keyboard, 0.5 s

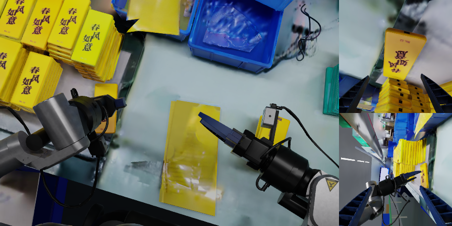R 78 778 146, -82 8 57, 12 99 4, 96. L -186 937 227, 9 92 39, -97 17 -18, 102. Camera 1013, 0 98 21, 100 0 0

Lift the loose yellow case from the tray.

R> a9 f1 w4 k2 q2 j4 x1 L> d1 f4 w2 k1 e6 j5
